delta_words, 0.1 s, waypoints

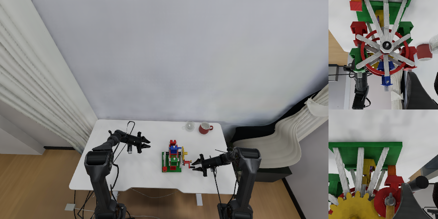R 229 991 333, -77 64 0, 0 0 -100, 29. L -89 870 441, 77 64 10, -13 0 99, 23. Camera 1103, 2 75 66, 100 -2 0

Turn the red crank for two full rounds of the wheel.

R right 0 open 1 L right 0 tipaway 0 open 1
